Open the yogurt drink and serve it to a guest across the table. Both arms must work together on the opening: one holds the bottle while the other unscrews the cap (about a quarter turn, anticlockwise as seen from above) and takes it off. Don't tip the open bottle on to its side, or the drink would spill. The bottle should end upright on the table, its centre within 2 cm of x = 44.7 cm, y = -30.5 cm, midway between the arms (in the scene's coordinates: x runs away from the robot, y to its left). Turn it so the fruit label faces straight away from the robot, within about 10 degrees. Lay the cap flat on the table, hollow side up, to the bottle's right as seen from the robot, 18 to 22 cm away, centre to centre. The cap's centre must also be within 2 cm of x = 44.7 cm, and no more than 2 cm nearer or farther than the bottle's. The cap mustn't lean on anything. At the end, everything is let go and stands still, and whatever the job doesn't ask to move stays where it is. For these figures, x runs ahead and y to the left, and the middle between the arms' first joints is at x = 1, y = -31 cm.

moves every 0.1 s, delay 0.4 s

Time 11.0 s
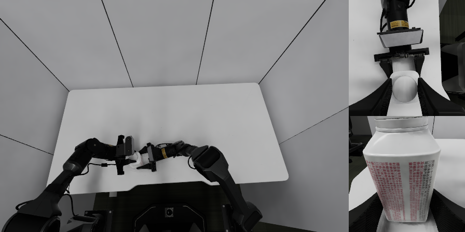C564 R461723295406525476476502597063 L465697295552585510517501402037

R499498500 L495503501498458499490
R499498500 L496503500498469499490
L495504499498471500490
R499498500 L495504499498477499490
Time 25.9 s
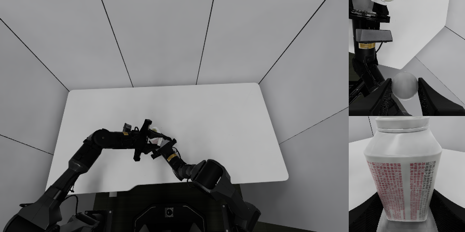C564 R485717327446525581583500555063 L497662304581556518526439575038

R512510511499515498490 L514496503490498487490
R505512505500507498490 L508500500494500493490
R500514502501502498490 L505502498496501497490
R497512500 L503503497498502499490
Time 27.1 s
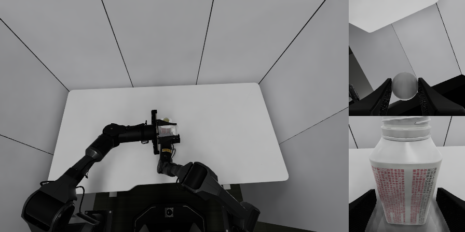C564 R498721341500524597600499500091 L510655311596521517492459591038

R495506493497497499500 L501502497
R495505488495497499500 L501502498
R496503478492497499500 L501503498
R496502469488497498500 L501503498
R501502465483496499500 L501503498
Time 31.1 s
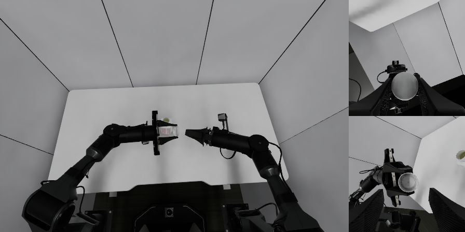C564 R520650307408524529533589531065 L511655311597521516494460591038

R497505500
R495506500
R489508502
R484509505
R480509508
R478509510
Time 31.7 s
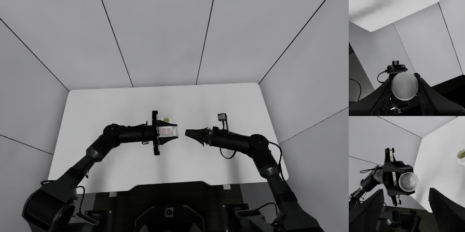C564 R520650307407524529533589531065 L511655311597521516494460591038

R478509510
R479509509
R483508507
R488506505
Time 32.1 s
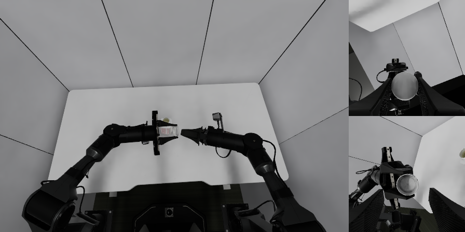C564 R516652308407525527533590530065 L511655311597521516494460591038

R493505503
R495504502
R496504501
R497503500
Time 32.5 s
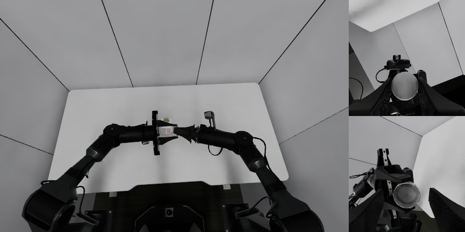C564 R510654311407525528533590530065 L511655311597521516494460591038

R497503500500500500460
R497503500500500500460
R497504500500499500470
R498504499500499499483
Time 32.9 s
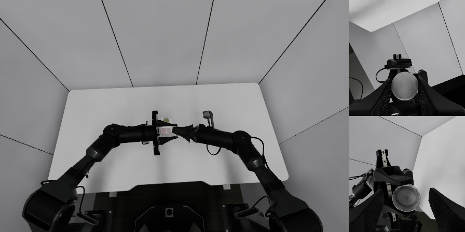C564 R509655311407525528533590530065 L511655311597521516494460591038

R498504499500499499483
R498504499500499500483
R498503499
R499503499
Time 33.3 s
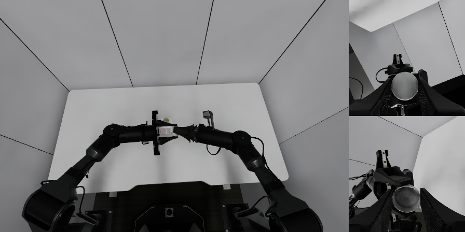C564 R509655311407524528533590530038 L511655311597521516493460591038

R499504499
R499504498
R498504498
R498504498
R498504498
R498504498
R498504498
R498504498
R498503498
R498503498
R499503499
R499503499
R499503499
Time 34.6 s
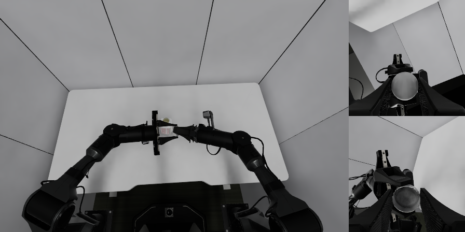C564 R509655312407524529533589530038 L511655311597521516494460591038

R499503499
R499503499
R499502499
R499502499
R499502499
R499502498
R499501498
R500501499
R499501499
R499501498
R500501499
R499501499
R499501498 L500499500500500500525
R499501498 L500500500500500500525
R499501498 L500500500500500500518
R499501498
R499500498 L499500502
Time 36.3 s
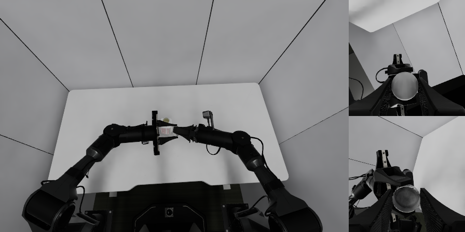C564 R509655312407524528532590530038 L511655311596521516494460591041

R500500499 L499500502
L498500502
R502499498 L496499502
R505498498 L494499502
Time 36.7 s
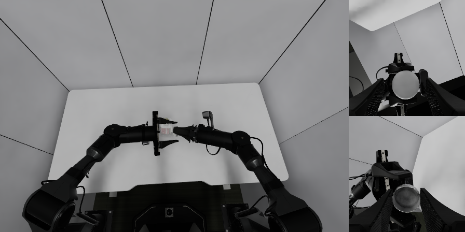C564 R509655311407524528533589531038 L511655310597521515494461592061

R510503499499499496490 L488498501
R515508500499499493490 L482497500
R520523507500498486490 L477496499
R522534514501497480490 L476496498
R526551523501494471490 L476497498
R529563529501493466490 L477498498
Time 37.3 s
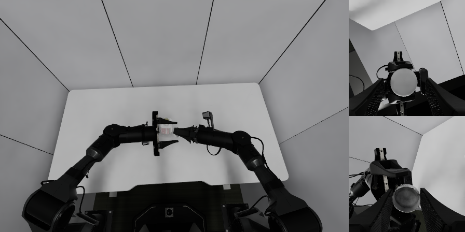C564 R510657311407526526534589530038 L510655310597520515494461592061

R535568534502492463490 L481499498
R540569538503492462490 L485499498
R544567541505491462490 L490500499
R547565542506490462490 L494501500
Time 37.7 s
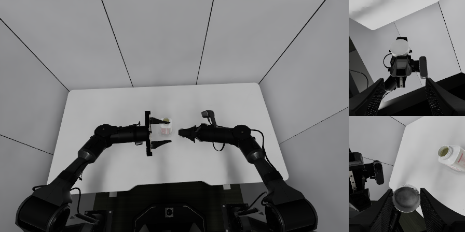C564 R516670315414547521551578535038 L504653309597520515494461592061

R549562543507489462490 L495501500
R549559544508489463490 L496501500
R545549542508489467490 L496501500
R539541539508490471490 L496501500
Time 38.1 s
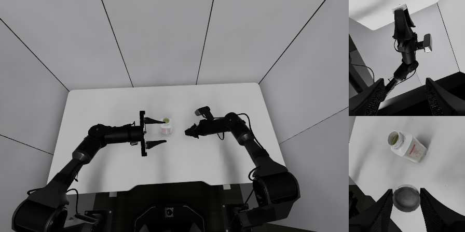C564 R527694325438578511572551547038 L500652309597520515494461592061

R529528531507493479490 L496501501
R520518525507495486490 L496502501
R511512518506498493490 L497501500
R505509514506500497490 L497501500
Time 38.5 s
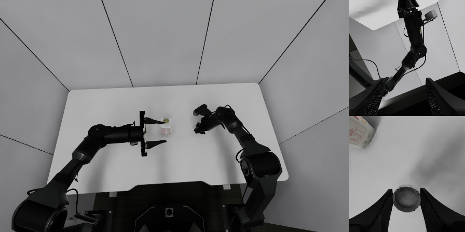C564 R542715337470595509577518561038 L500652309597520515494461592061

R502509511505501499490 L497501501
R501510509504501499490 L497501501
R501509507503501499490 L497501500
R501507506503501499490 L497501500
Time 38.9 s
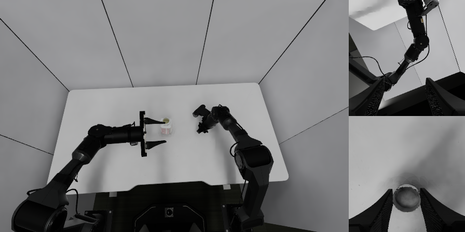C564 R548723342484598510574505567038 L500652308597520515494461592061

R500502506504501499490 L497501501
R500501506504501499490 L497501501
R500501506503501500523 L498501500
R501501505503501500523 L498501500
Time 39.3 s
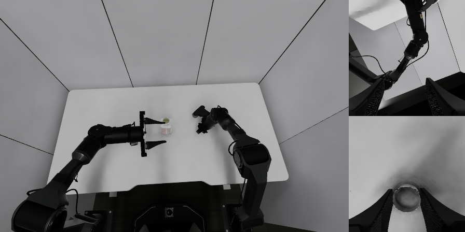C564 R548727343484598511574504567038 L500652308597520515494461592061

R501501505503501499516 L498501501
R501499506503501499500 L497501501
R501498506503502499500 L497501501
R501498506503502500500 L497501501
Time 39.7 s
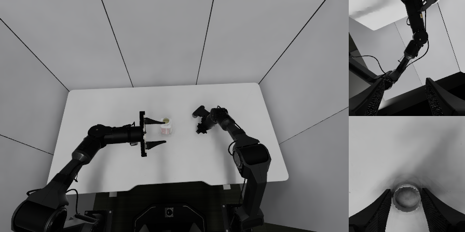C564 R548727343484598512574504567051 L500652308597520515494461592061

R501498506503502500500 L497501501
R502492505503502500500 L498501501
R503487504503502499500 L498501500
R505475502503502499500
R506463499503502500500
R508456498503502500500
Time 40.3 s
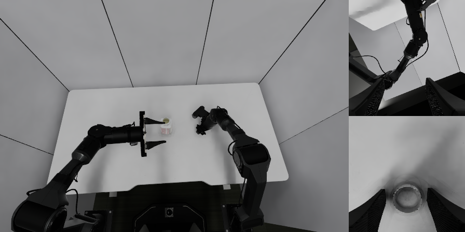C564 R548728343485598512574504567060 L499652308597520515494461592061

R509455498502502500500
R508462500502502499500
R508468502503502499500
R507479504503503499500
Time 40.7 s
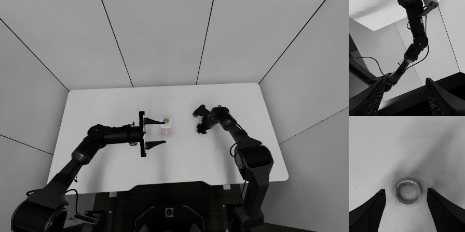C564 R548722342484598512573503568060 L499652308597520515494461592061

R507486505503503500500
R506490506503503500500
R506490507504503500500
R505490507504503499500
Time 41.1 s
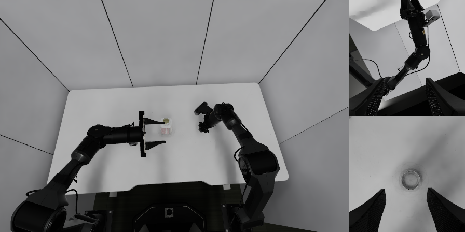C564 R548712340484598511572504569060 L499652308597520515494461592061

R505490507504503499500
R504491506503503500500
R504491506503503500500
R504491507504503500500
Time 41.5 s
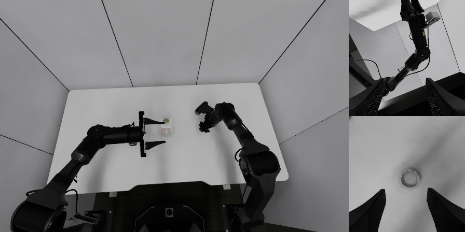C564 R549711340484598511573504569060 L499652308597520515494461592061

R504491507504503500500
R504491507504503500500
R505491506503502500500
R505491506503502499500
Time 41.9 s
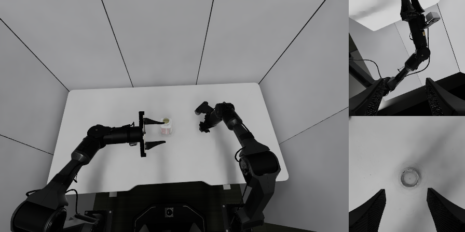C564 R549711340484598511573504569060 L499652308597520515494461592061

R505491506503503499500
R504491507504503500500
R504491507504503500500
R504491507504503500500
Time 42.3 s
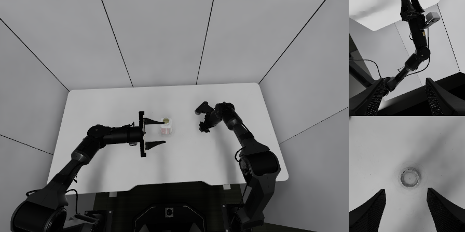C564 R549711340484598511573504569060 L499652308597520515494461592061

R504491506503503500500
R504491506503502500500
R504491506503502500500
R505491507504503499500
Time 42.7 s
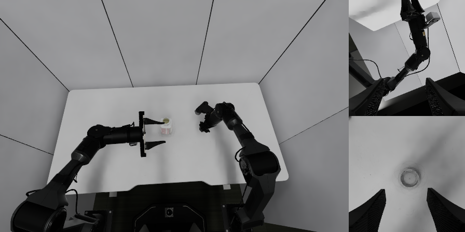C564 R549711340484598511573504569060 L499652308597520515494461592061

R504491507504503500500
R504491507503503500500
R504491506503503500500
R504491506503503499500
done
